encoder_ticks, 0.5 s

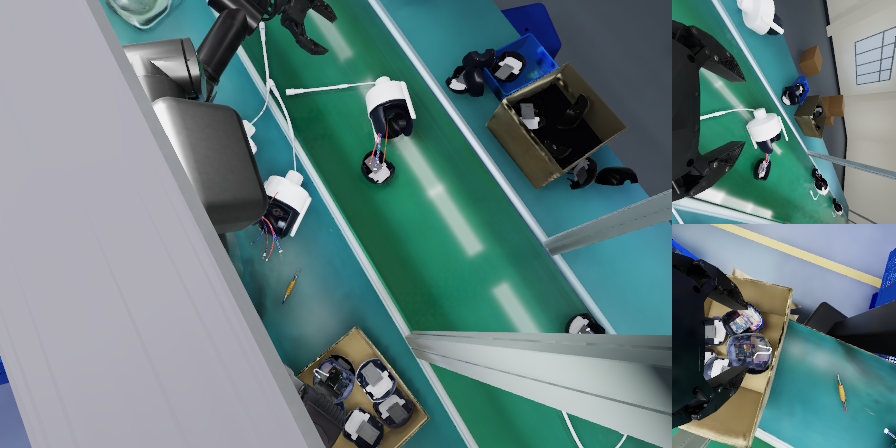R joints 70 -63 -18 -130 53 -5 56, 101 -369 134, -2 -2 -100, 78 63 -2, 100. L joints 2 25 49 -78 -12 8 -80, 386 554 234, 73 -38 -57, -48 -88 -2, 103. Camera 183 -213 1206, 6 23 -97, 97 -26 0
2847,1333,1840,573,2651,1995,2683,100,2066,2336,2603,1163,1911,2134,1141,103

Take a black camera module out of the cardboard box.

2654,1266,2038,589,2625,2077,2809,34,2066,2336,2603,1163,1911,2134,1141,103
